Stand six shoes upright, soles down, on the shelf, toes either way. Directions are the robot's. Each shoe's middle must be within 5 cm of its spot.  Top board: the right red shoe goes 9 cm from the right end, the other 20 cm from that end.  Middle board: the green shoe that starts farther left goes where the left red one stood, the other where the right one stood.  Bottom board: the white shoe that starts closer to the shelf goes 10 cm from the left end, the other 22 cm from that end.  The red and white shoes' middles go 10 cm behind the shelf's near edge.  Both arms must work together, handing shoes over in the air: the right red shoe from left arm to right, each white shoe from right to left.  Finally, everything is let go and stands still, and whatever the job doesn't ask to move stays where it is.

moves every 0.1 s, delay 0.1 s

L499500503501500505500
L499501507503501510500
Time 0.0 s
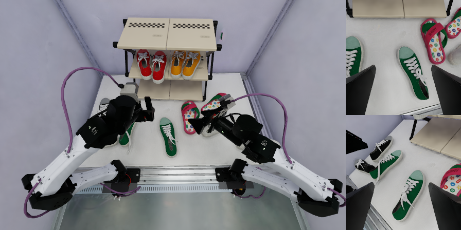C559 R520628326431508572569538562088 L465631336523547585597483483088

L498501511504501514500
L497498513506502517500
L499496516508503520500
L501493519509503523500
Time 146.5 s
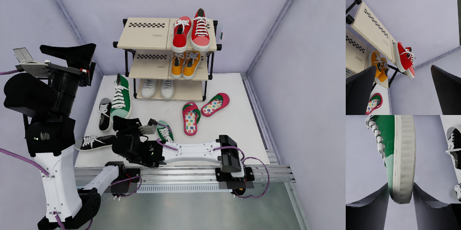C559 R438629322465510593504600491037 L435565344507482598547414481087

R517503518504520503490 L491497503500494496500
R519502517504519503490 L491498503500495497500
R519502517504519503490 L491499503500495497500
R519502517503519503490 L491498503501495497500
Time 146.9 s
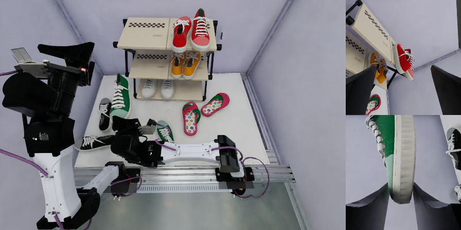C559 R438630322466510593504600491037 L435565344505482598546413482087

R519502517503519503490 L493498502501496498500
R518502516503518503490 L494499502501497498500
R519501514503517502490 L497499501
R519497512503515502490
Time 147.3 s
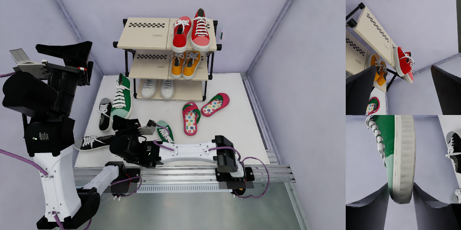C559 R438631324470509595503600492037 L433565344501482598545412483087

R518494510503512502490
R515493507503510502490
R512494505502508501490
R510498503501506499490
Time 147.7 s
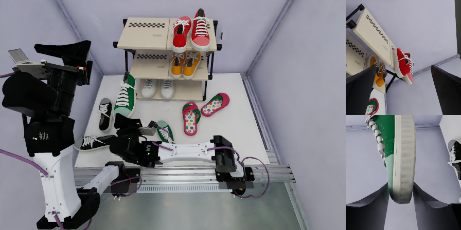C559 R440630326478506597500600494037 L433564344501481598544412483087

R506501501501503498490
R503502500
R500502499
R499503499
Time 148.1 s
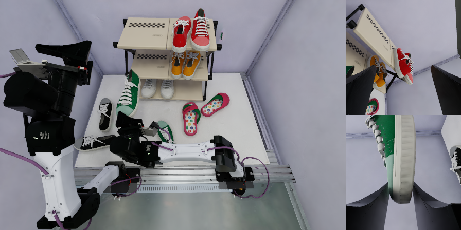C559 R442629327483505598498600495037 L433564345501481598544412483087

R499503499
R499503499
R499502499
R499502499
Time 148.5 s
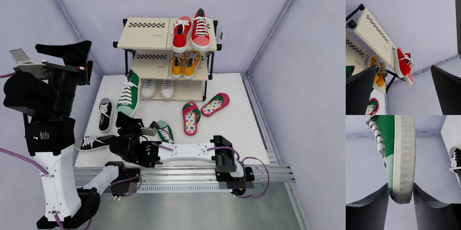C559 R442629327483505598499600495037 L433564345501481598544412483087

R499502499
R499502499
hold
hold
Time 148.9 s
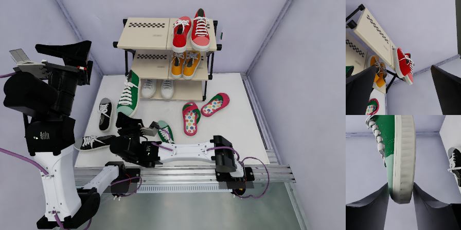C559 R442630327482505598501600495037 L433564345501481598544412483087

hold
hold
hold
hold
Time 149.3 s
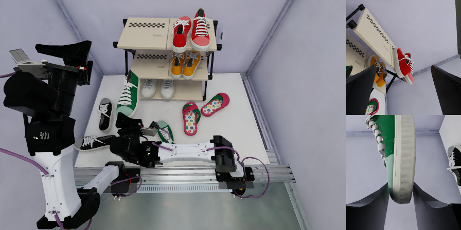C559 R442630327482505598501600495037 L433564345501481598544412483087

R501498500
R498495512502499502490
R494492525504498503490
R494496539504499502490
R495500547504500502490
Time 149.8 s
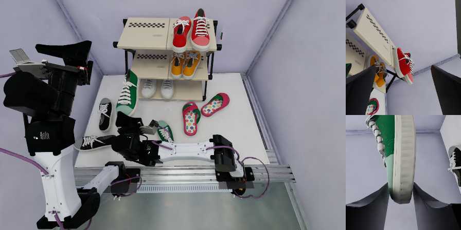C559 R442629332481503598500600497037 L433564345501481598544412483087

R494507539
R491513537
R488518536501497498490
R487518530500496497490
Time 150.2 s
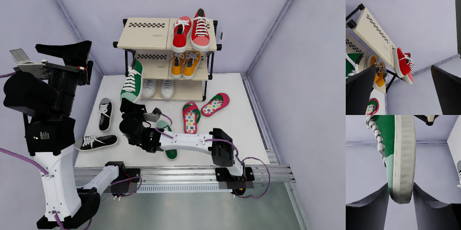C559 R444628345485501599498600499037 L433564345501481598544412483087

R488515534500496498490
R491509539500497500490
R491504534501497501490
R492503537501497501490
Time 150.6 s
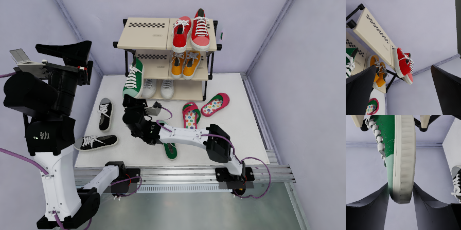C559 R444633355483502599502600498037 L433564345501481598544412483087

R492504539501497501490
R490502532501496502490
R491503536500497502490
R492505539500497501490
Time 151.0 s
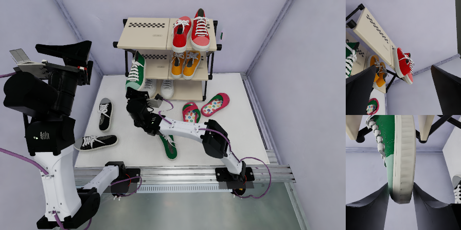C559 R445635368484503599502600497037 L433564345501481598544412483087

R490503534500497501490
R492504537500497502490
R493505540501497502490
R492503534501497503490
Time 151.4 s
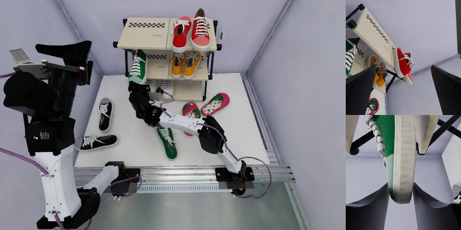C559 R445637380484504599503600497037 L433564345501481598544412483087

R494506536501497503490
R496509538501498503490
R494506531502498503490
R495506529502499504490
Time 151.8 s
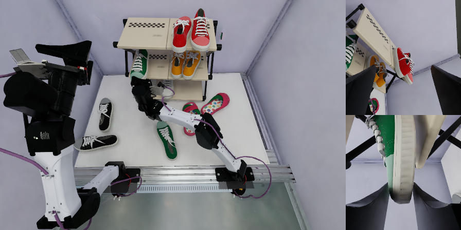C559 R446640389484504599502600496037 L433564345501481598544412483087

R496507525503499504490
R495507517503499504490
R495509512502498503490
R495508509502499503490
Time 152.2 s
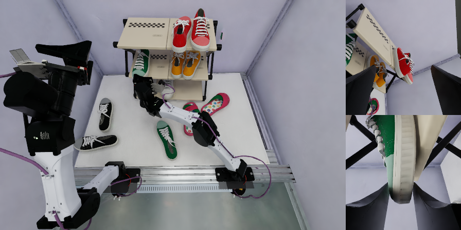C559 R447643396485504599501600497037 L433564345501481598544412483087

R495508507
R495508507501499502526
R495507506501499502526
R495507506501499501525
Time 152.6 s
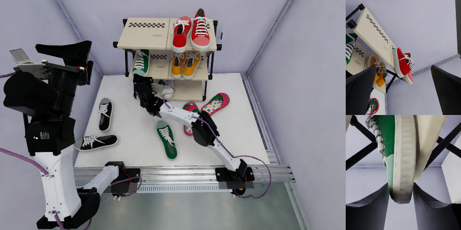C559 R447642396484502599500600497048 L433564345501481598544412483087

R495512506
R495517505
R495521503498499497500
R496517502498499497500
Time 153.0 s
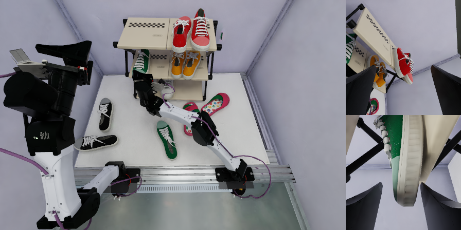C559 R446643398485500599497600499062 L433564345501481598544412483087

R499505490499500499500
R501495478501502501500
R500496467500501500500
R499495459499500498500
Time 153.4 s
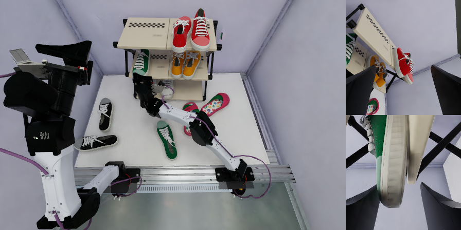C559 R445647397484501599498600499062 L433564345501481598544412483087

R502493451498497493526
R504496446497495489526
R508495454497496489519
R514490457497494487500
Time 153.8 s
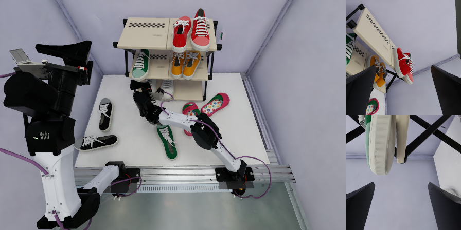C559 R444651384480506598506600495087 L433564345501481598544412483087

R519491458496492485500
R520494465496493485500
R520497462496491483500
R520502459495489480500
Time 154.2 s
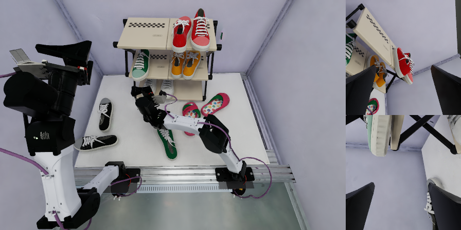C559 R448650374474512596519598493087 L433564345501481598544412483087

R524512455493487476500
R526512453493485474500
R528511454493485474500
R530513455493485474500
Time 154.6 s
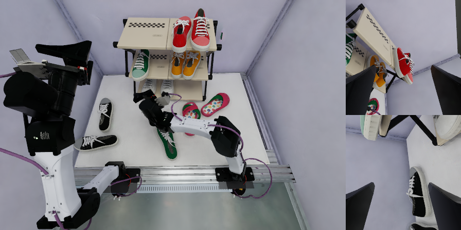C559 R454653365467523592538592490087 L433564345501481598544412483087

R531517456493485474500
R532520456492485473500
R533521456492485473500
R533521456492485473500
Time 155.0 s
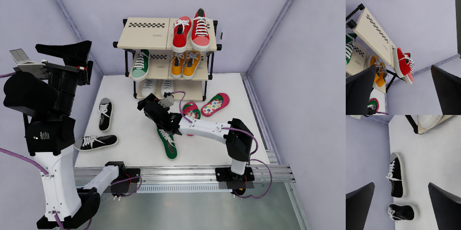C559 R461656355462537585558581491087 L433564345501481598544412483087

R535521455493484472500
R537522455493484472500
R538522456493485472500
R539522457493485473500
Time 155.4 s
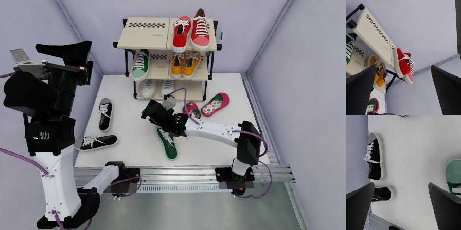C559 R468660345460551576576565496087 L433564345501481598544412483087

R540522457493485473500
R541522457493485473500
R541520458493485473500
R540519459494485474500
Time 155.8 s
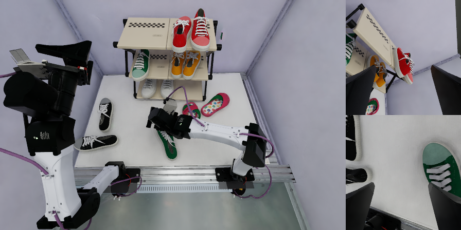C559 R475665335462564567588547504087 L433564345501481598544412483087

R540519461494486475500
R538516462494486476500
R537516464495486476500
R536516465495486477500
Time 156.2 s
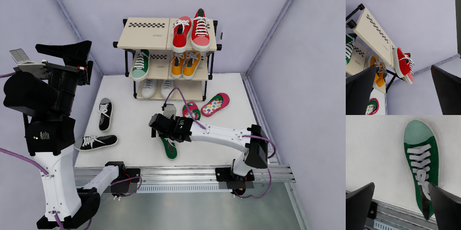C559 R483671324470577557595526516087 L433564345501481598544412483087

R529510474497490483500
R527512479497491484500
R524513483497492485500
R523515483497492485500
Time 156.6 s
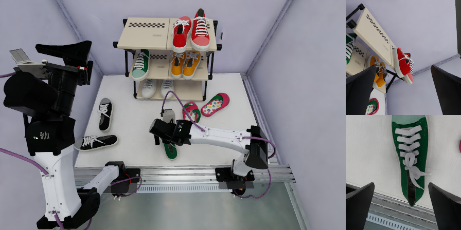C559 R488674319475582551596514524087 L433564345501481598544412483087

R520514485498494488500
R518516488498495489500
R517518492499497490500
R517521493499497489500
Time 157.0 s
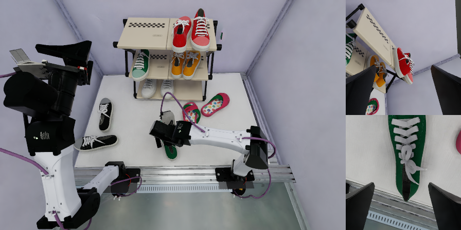C559 R489675317476584549595510529087 L433564345501481598544412483087

R517522494499498489500
R516521494498498490500
R516520494499498491500
R515518494499498492500
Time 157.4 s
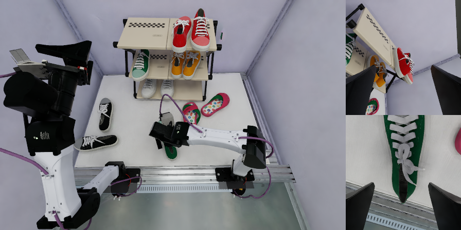C559 R490679316479585547595506530087 L433564345501481598544412483087

R514515495499499493500
R512512496500499494500
R511510496500500495500
R511509497500500495500
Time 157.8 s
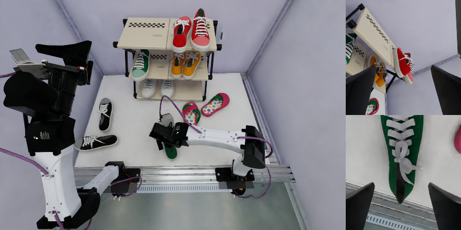C559 R491681316481586547595504532087 L433564345501481598544412483087

R511509497500500495500
R511509496500500495500
R510508497500500495500
R508505498500500497500
R505502499
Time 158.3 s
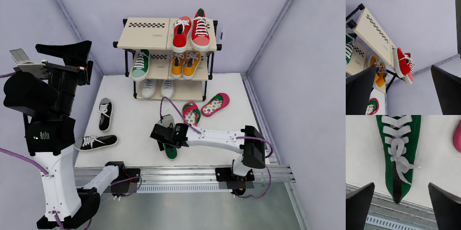C559 R493683315483587546595502532087 L433564345501481598544412483087

R504501499
R502499500
R502498500
R501498501
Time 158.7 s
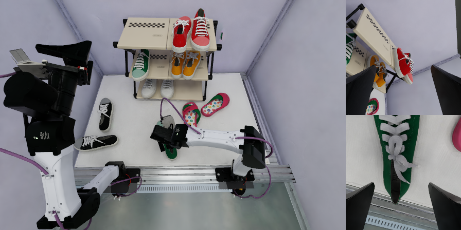C559 R494683314484588545595501532087 L433564345501481598544412483087

R501498501
R501498501
R500497501
R500498501
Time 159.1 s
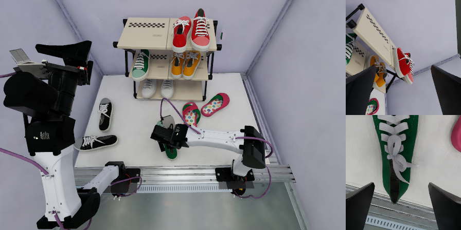C559 R494683315484588546595500532087 L433564345501481598544412483087

R500498501
R499498501
R499498500
R491506506502500502500
R482515511503499504500
R479525516503499504500
R479535518502499503500
R485540519
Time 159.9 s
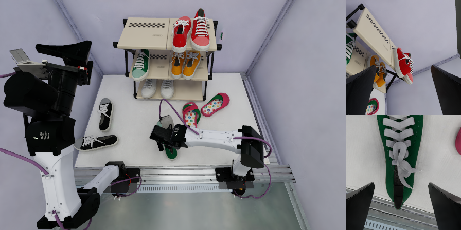C559 R491688316482586547594501533087 L433564345501481598544412483087

R489539521500500500500
R491532520
R489527517
R492523513
